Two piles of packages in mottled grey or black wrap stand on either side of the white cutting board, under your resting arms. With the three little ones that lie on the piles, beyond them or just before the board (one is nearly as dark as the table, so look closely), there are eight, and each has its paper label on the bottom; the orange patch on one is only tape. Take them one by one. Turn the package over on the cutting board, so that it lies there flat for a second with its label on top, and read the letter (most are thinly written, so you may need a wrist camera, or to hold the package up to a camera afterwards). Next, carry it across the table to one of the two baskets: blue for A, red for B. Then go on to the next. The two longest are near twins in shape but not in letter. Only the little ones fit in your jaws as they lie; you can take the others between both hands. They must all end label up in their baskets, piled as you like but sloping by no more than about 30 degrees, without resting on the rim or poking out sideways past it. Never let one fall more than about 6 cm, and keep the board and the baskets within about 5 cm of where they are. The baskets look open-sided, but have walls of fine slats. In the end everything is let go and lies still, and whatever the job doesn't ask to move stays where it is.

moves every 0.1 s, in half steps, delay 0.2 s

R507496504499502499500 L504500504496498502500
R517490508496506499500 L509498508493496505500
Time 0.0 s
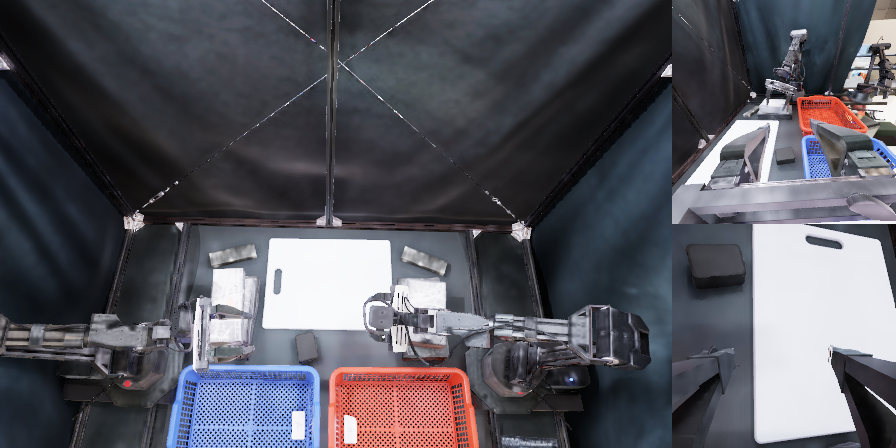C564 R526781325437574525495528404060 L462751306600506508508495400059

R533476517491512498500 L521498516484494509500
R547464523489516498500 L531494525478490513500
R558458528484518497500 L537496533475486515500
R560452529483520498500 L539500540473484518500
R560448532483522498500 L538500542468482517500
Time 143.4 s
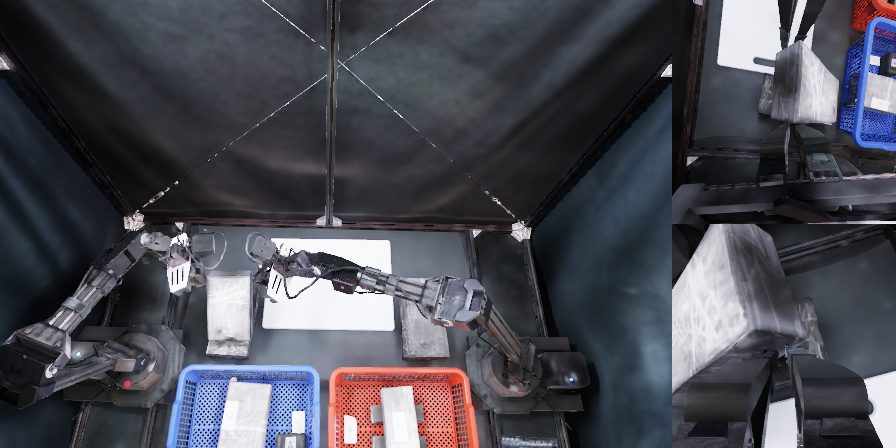C564 R454778348426567506477483404000 L426775344546588492520481404000

R492414464494496513500 L529454491495506493500
R490438467496496510500 L526472491498504493500
R488452468499496510500 L525482493501504493500
R489450471501498511500 L527484494501504493500
R489454471499498510500 L525484493501504493500
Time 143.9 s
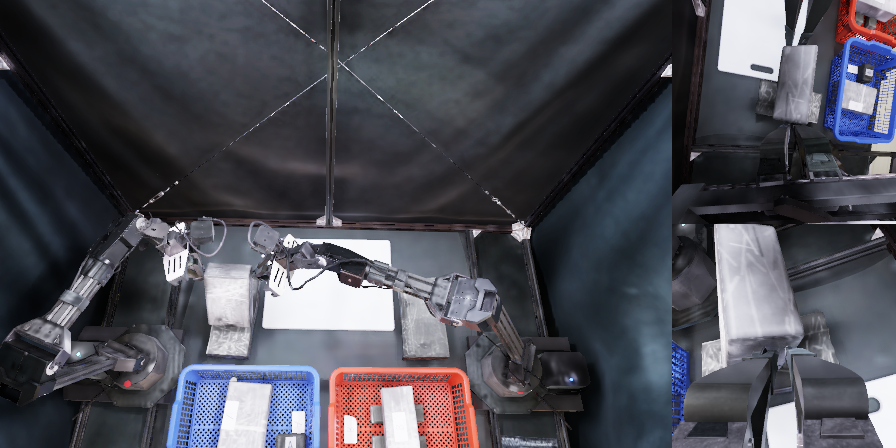C564 R456767346424565502477477405000 L427765344546588486520475405000

R487456470499496510500 L524486494501504493500
R487454470501496511500 L525484493501504493500
R489454471501498511500 L524484494501504493500
R489456471499496510500 L525484493501504493500
R489456471501496511500 L524484494501504493500
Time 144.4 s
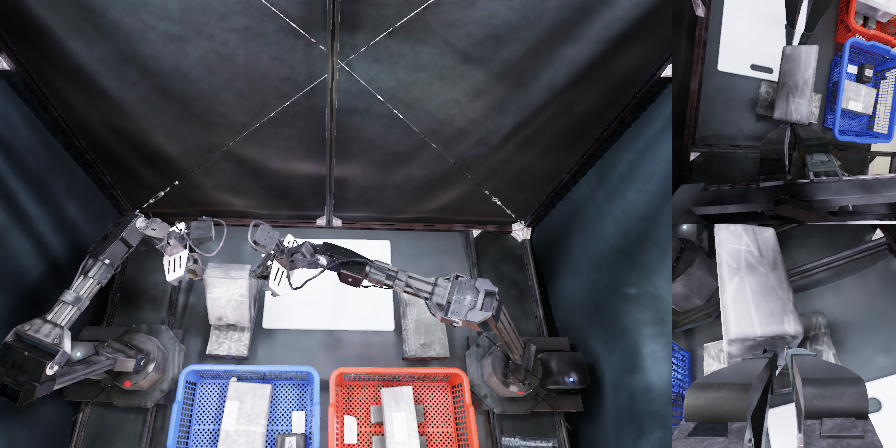C564 R456766346424565502477477406000 L427765344546588486520475405000

R489456471499496510500 L524486494501504493500
R489458471500496508500 L525486496503504494500
R489458471500498508500 L525486493501504493500
R489456471502498510500 L525486496503504494500
R489456471502496510500 L525486496501502493500
R488458468500496508500 L525486496502504491500
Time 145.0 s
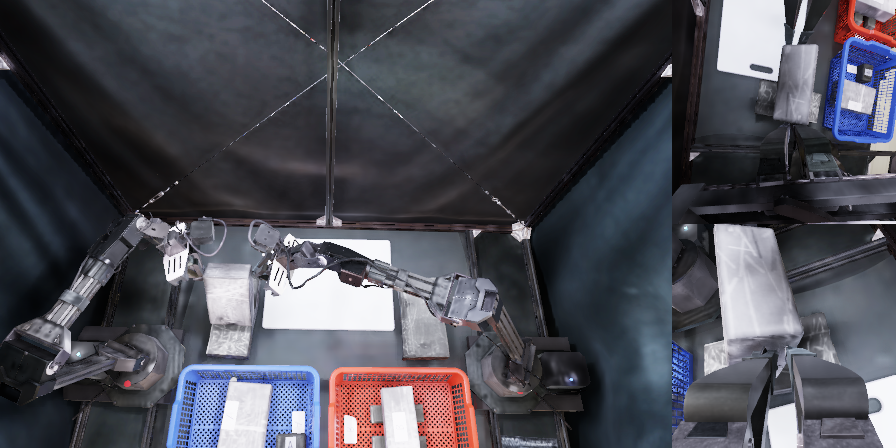C564 R456766346424565502477476406000 L427765343545588486520475405000

R488460468499496510500 L522484496504504493500
R497460473502496507500 L533486500505502491500
R505460480504496504500 L541486505508502491500
R525464487510496498500 L563488514514504491500
R541470491512494492500 L582488520518506489500
R554474497515494489500 L593488525522506490500
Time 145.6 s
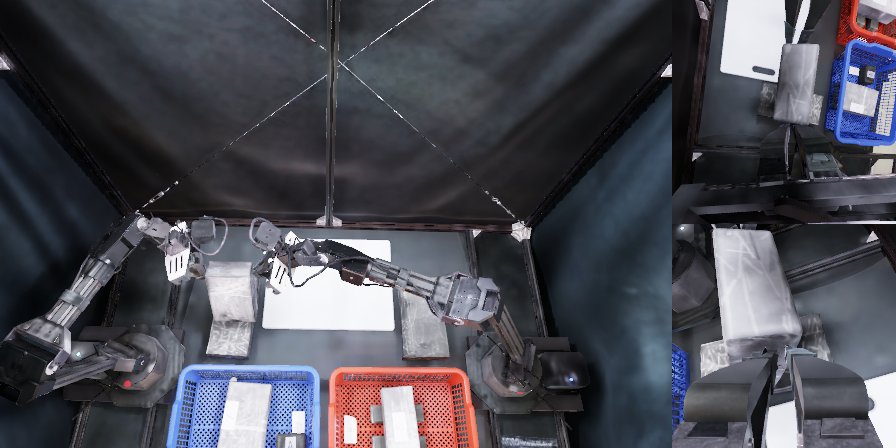C564 R457765348425566504477478405000 L429765345546588488520477405000

R559478500516492488500 L601486529523504489500
R561484498516492485500 L602482530526504489500
R559486500516492485500 L604484528525504487500
R559488500516492485500 L602482530528504487500
R559492500516492485500 L604480531528504487500
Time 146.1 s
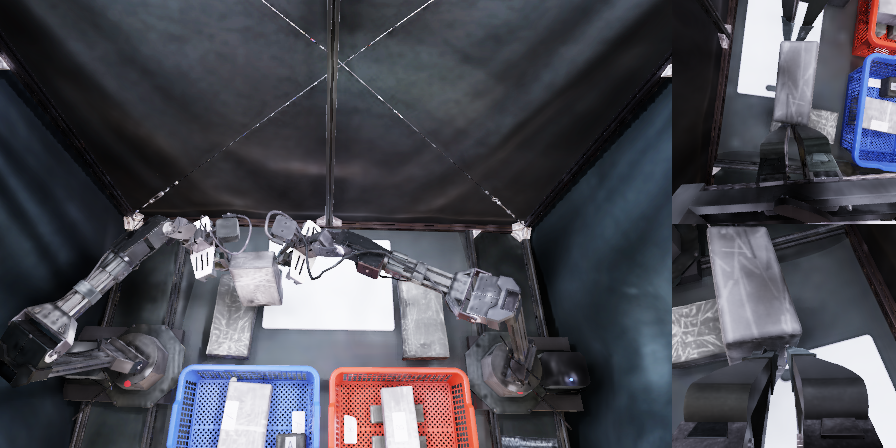C564 R471764356433574511476493403000 L443767352548588501520490403000

R559496500516494485500 L605480530528506487500
R557500500515494486500 L604480531526506486500
R552504501515492492500 L601482531525506487500
R551508506517492496500 L599484533525504487500
R549510512516494501500 L599486533523504489500
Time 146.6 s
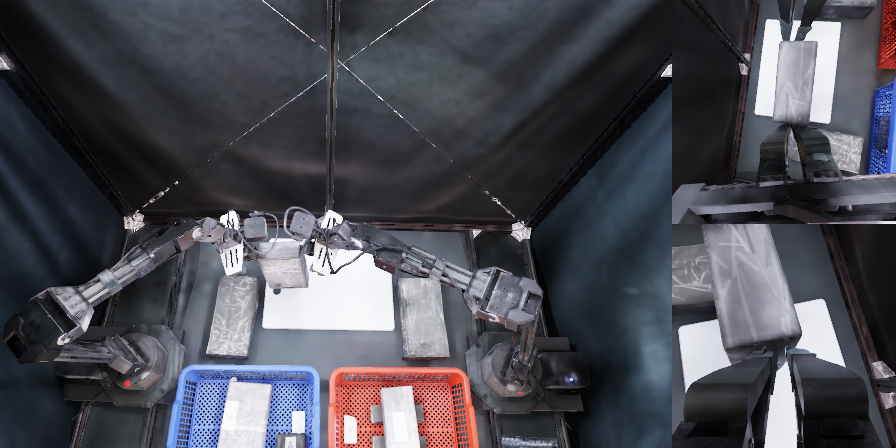C564 R487765364444580520477508403000 L459769360550585514519505402000

R547512513517496502500 L599488533523504489500
R546512515516496503500 L598488532523506489500
R546516515519494503500 L599486530526506489500
R545518513516494503500 L598488529526506489500
R543520512516496503500 L599490524523506489500
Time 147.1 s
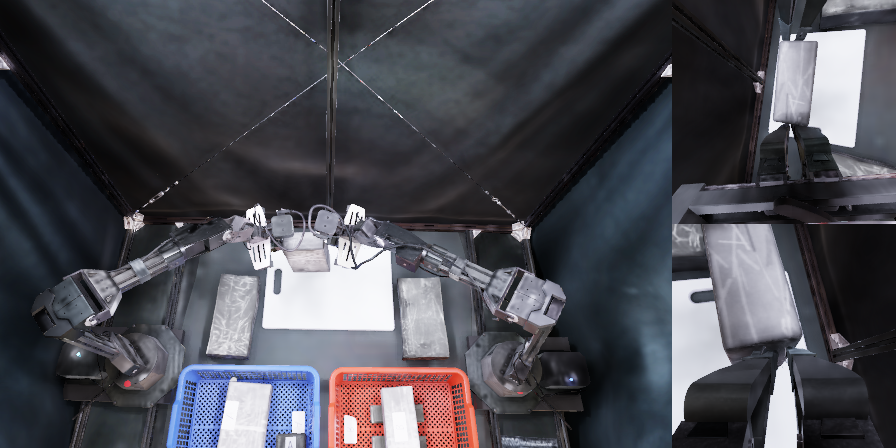C564 R502769373446578531478522405000 L473774370551582526519518404000

R537524498510496504500 L592496508518508489500
R530532481507496504500 L586500491515508489500
R519532452502494504500 L569496462509508490500
R506528430497494503500 L557498436505508491500
R492526407492490500500 L543500410500512494500
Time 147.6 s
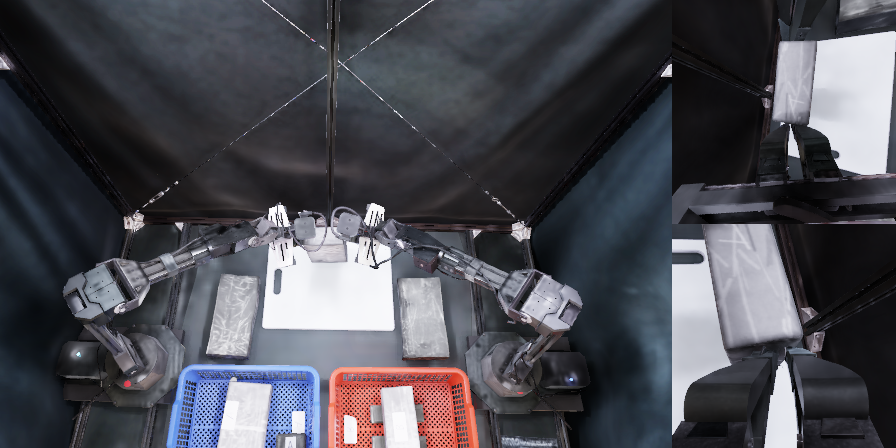C564 R514775379446575538477531408000 L485780377552579534520528406000

R483524390487486499500 L534502393493516496500
R478532381483482498500 L528506385489518498500
R481540381480482498500 L526508384487520496500
R482548382479482497500 L524516390484520497500
R482554385477480496500 L523518397483520495500
